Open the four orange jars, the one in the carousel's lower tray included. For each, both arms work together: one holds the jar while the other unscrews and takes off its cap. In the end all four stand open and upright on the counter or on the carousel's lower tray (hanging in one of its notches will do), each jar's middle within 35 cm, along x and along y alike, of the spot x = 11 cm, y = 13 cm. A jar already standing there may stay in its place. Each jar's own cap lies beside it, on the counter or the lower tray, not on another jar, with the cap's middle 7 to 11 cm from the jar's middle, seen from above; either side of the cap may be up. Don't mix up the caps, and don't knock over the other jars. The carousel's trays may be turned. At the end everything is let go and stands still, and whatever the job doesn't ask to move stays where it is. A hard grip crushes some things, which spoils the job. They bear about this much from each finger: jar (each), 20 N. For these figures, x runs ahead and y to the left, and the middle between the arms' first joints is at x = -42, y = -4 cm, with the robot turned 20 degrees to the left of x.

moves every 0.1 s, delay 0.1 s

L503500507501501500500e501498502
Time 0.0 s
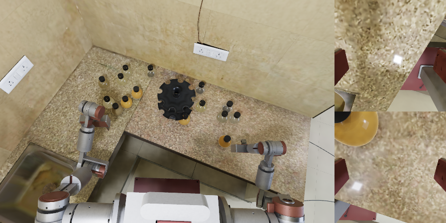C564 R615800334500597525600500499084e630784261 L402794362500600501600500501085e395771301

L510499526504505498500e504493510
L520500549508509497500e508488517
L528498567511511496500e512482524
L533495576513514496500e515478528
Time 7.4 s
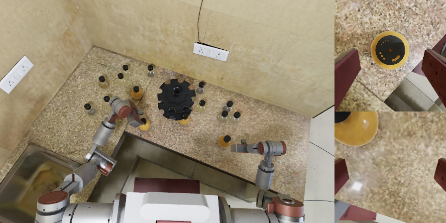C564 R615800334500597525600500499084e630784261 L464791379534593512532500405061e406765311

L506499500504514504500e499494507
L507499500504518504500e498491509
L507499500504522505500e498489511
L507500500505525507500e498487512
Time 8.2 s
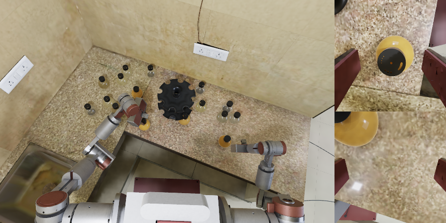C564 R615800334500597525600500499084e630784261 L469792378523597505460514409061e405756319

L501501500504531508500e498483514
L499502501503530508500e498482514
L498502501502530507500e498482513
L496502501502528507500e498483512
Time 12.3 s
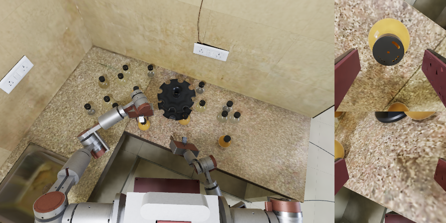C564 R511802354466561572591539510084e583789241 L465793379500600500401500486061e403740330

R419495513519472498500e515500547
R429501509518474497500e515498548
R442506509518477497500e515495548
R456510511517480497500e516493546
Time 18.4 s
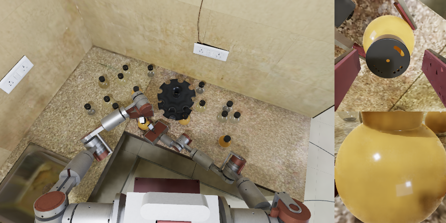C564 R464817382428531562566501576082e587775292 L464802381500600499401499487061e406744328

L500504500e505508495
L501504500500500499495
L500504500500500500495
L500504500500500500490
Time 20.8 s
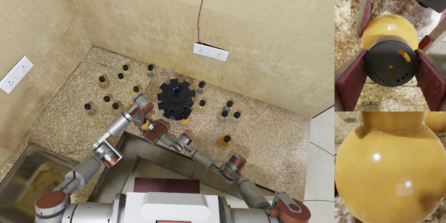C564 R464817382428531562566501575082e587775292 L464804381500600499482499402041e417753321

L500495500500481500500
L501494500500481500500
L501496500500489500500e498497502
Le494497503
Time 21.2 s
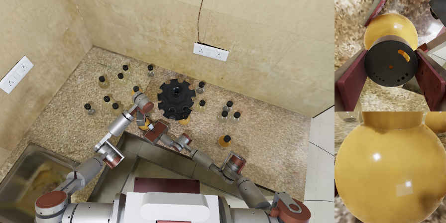C564 R464817382428531562566501575082e587775292 L465802380500600499507499400041e419754320

hold
hold
L500495500
L500489500
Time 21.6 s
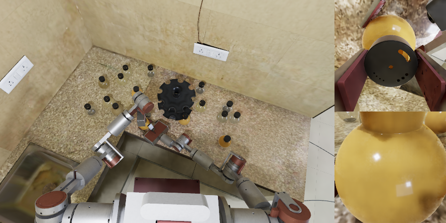C564 R464817382428531562566501575082e587775292 L465801380500600499507499400041e417752322

L490483510
L480480520e483479516
L476479523e480475518
L476478523
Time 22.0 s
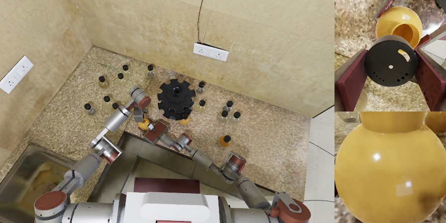C564 R464817382428531562566501575082e587775292 L459793387500600499506499400041e414747326

L486487514
L496496505
hold
hold
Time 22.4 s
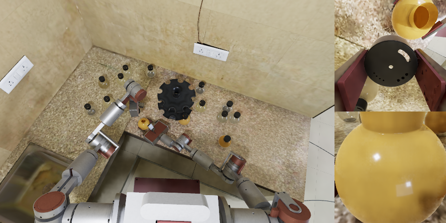C564 R464817382428531562566501575082e587775292 L455790391500600500507500400041e412743328

L499508503500501499500e500502499
L496530510500503499500e503508495
L491554515500505499500e506515491
L487566513500507500500e507518488
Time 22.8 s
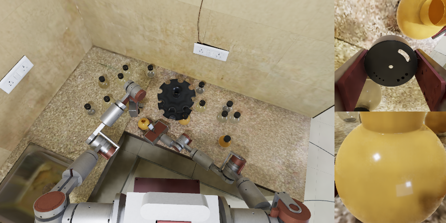C564 R464817382428531562566501575082e587775292 L453802395501600500501500400041e412745327

L485564507500507501500e507517488
L489544503500505501500e505511492
L496518500e502504497
L500503500
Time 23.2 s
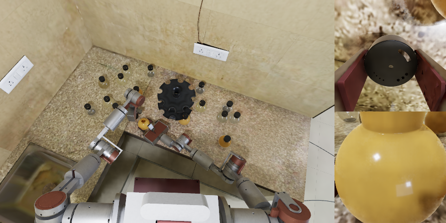C564 R464817382428531562566501575082e587775292 L448821396500600499494499400041e414750323

hold
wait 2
L500506500
L500511500
L500511499
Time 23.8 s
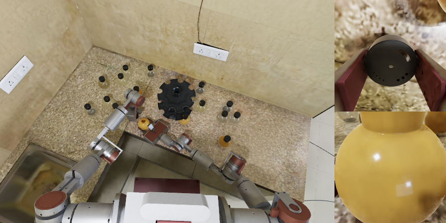C564 R464817382428531562566501575082e587775292 L449822397500600500494500400041e414751323

L500508500
L500504500500500500520
L500501500500500500520e496498502
L500500500500500500508e496498502
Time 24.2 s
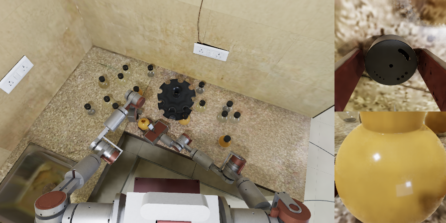C564 R464817382428531562566501575082e587775292 L450825396500600499494500400060e415751323

hold
hold
hold
L500480500
L500460500
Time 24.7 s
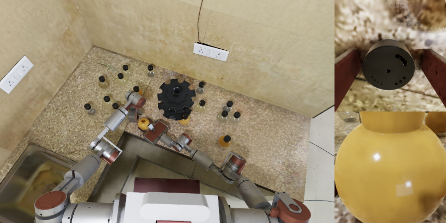C564 R464817382428531562566501575082e587775292 L449822396500600499494499400060e414750324

L500453501
L499453501
L494461485
L489470469
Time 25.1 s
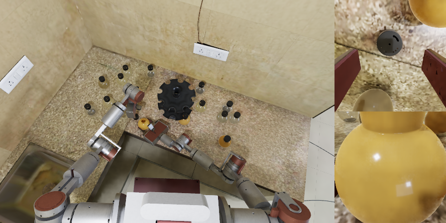C564 R464817382428531562566501575082e587775292 L449802395501600501494501400060e411749324

L486476463e476519486
L485476463e478515488
L486476463
L486476462
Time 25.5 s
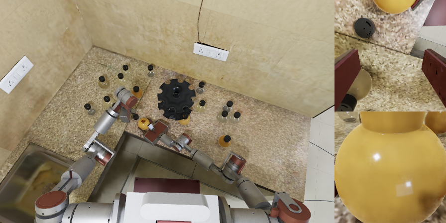C564 R464817382428531562566501575082e587775292 L442791379500600500494500400060e404754320

L492487478
L498498494
hold
hold
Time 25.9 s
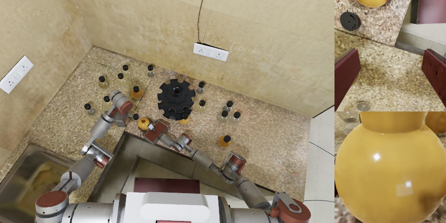C564 R464817382428531562566501575082e587775292 L440788374500600500494500400060e402757318

R500500500500500500514
hold
hold
hold
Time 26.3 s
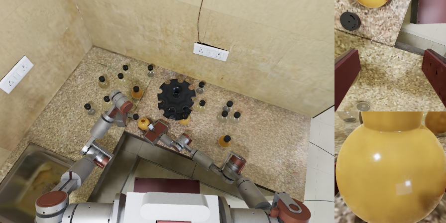C564 R464817382428531562566501575083e588776291 L440788374500600500494500400060e402757318

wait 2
R509491492
R519483484
R525483482
R525483481
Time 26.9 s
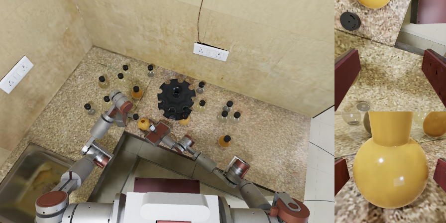C564 R469811376428531562565501576083e592779285 L440788374500600500494500400060e402757318

R515491490
R505499498
hold
hold
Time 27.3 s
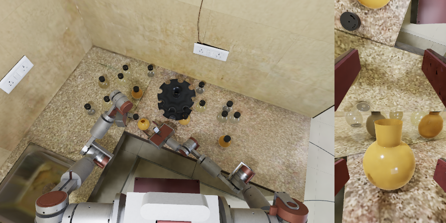C564 R473809374428531562566501575083e599783279 L440788374500600500494500400060e402757318

R507501499e505502496
R525502497500503501500e518507487
R548503495500506501500e535512476
R568503492501508500500e548513466
R579501488502509499500e555511459
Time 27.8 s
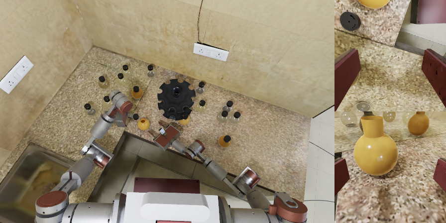C564 R491808371432529567571502571083e609786271 L440788374500600500494500400060e402757318

R581497484503508498500e556506456
R575494483503508497500e552502458
R560493484503507497500e541498466
R537495489502503498500e526498478
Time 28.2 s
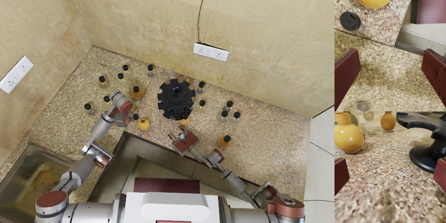C564 R521806364441528576578496562083e627788256 L440788374500600500494500400060e402757318

R515499495e511499491
R503500499
hold
hold
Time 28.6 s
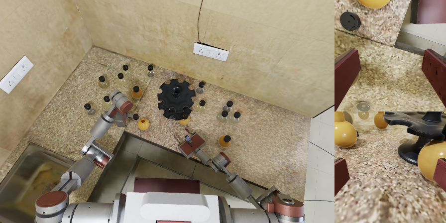C564 R525806363442528576579495562083e635786255 L440788374500600500494500400060e402757318

hold
R507503508e508496509
R528508530497501501500e530484534
R550510549495503502500e546471551
R548505545497504501500e539472542
R524501522e518486519
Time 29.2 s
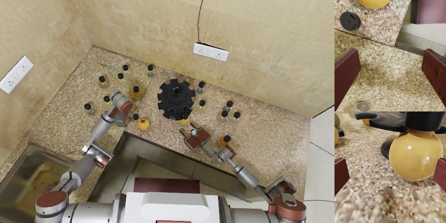C564 R540809378444531577581501558083e644780265 L440788374500600500494500400060e402757318

R506499505
hold
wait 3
R496502504
R493505509
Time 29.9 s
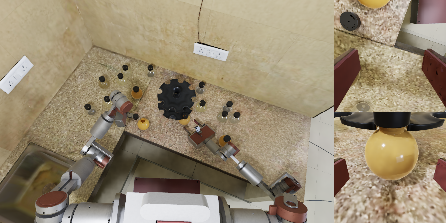C564 R541809379444531577581501559083e647777269 L440788374500600500494500400060e402757318

R492505511
R494503509499500499500
R493502509
R492503510
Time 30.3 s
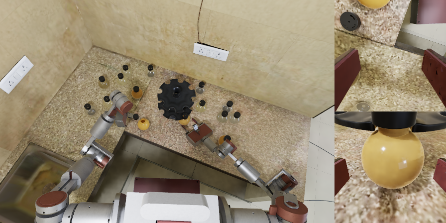C564 R538810383444532577581501559083e644777273 L440788374500600500494500400060e402757318

R492504511
R492504511
R491504511
R491504511
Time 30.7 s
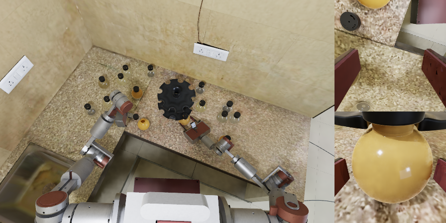C564 R535813388444532577581500559083e640777277 L440788374500600500494500400060e402757318

R493503509e489502504
R494502507e491503501
R495502506
R498501503500500500495
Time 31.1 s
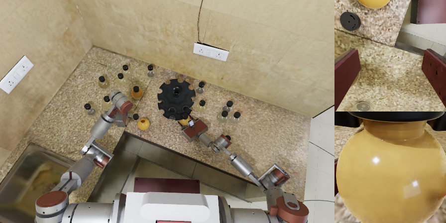C564 R532814391444532577581500559083e637778279 L440788374500600500494500400060e402757318

R500500501501500500495
R500500500500500500491
R500500500500500500495
R500500500500500500495
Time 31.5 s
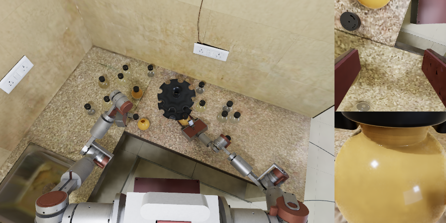C564 R532814391444532577581500559082e636778279 L440788374500600500494500400060e402757318

R503500497500500500495
R505500494500500500506
R505501492
R505501493
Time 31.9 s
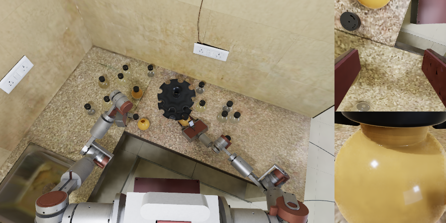C564 R533814389444532577581501559082e637778278 L440788374500600500494500400060e402757318

R505500494
R504500495
R503500495
R503500496
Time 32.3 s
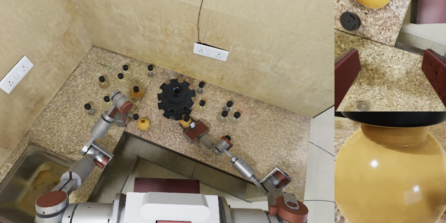C564 R534814387444532577581501559082e639778275 L440788374500600500494500400060e402757318

R503500496
R503500496
R503500497
R502500498
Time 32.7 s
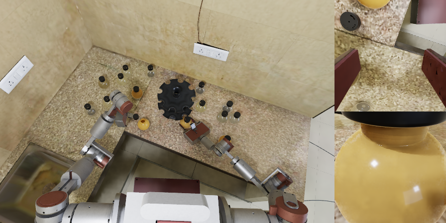C564 R536814385444532577581501559082e640779273 L440788374500600500494500400060e402757318

R504496495e502503491
R506493492e505503488
R504496494
R501499498
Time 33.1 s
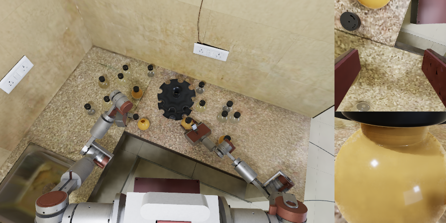C564 R537812383444532577581500559082e641779271 L440788374500600500494500400060e402757318

hold
hold
R467504472500492500500e494503500
R408508417500478501500e480509497
R399506402500475501500e476511496
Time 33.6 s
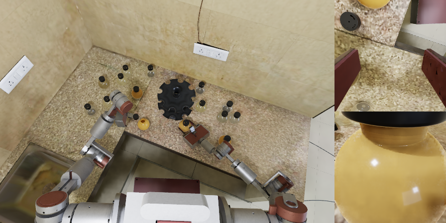C564 R520814368434532568572499570082e639780270 L440788374500600500494500400060e402757318

R449501447499487501500e487506498
R490499489
hold
hold
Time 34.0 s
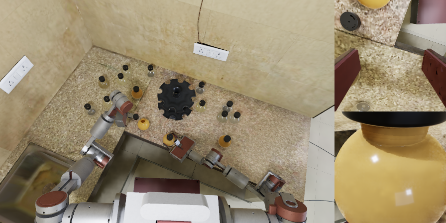C564 R506814354426531559563501578082e634782269 L440788374500600500494500400060e402757318

hold
R499501500
R500502500
R500503500
R500503500e497503494
R499502500e496503494
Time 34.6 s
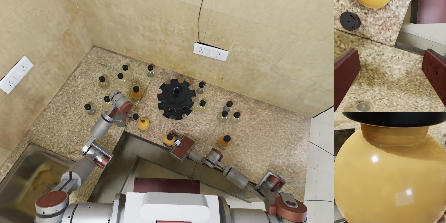C564 R507815355426532559563500578082e634783269 L440788374500600500494500400060e402757318

R499503499
R500502500
R500503500
R500503500
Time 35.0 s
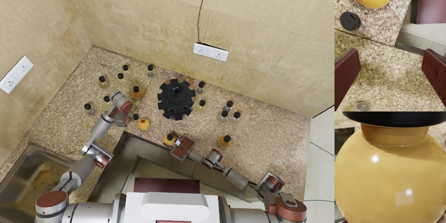C564 R507816355426532560563500578082e634783268 L440788374500600500494500400060e402757318

R500503500
R499502500
Re497503495
Re497502495
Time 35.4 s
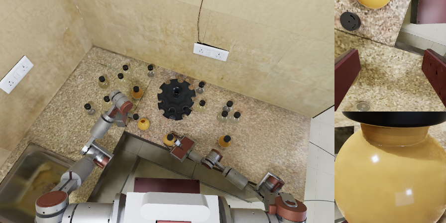C564 R506817355426532559563500578082e633783268 L440788374500600500494500400060e402757318

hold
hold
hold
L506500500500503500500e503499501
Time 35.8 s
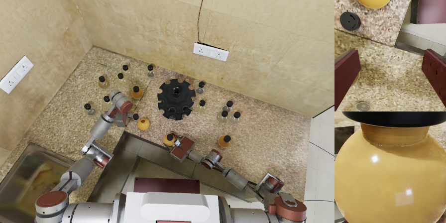C564 R506817355426532559563501578082e633784267 L440788374500600500494500400060e403757318

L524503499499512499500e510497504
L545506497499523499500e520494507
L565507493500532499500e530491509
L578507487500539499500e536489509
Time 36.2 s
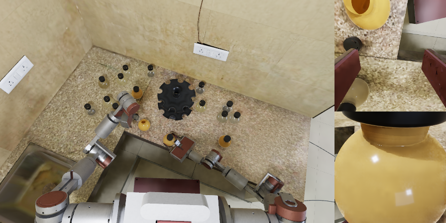C564 R506817355426532559563501578082e633784267 L457791371501600498463499407060e410755320

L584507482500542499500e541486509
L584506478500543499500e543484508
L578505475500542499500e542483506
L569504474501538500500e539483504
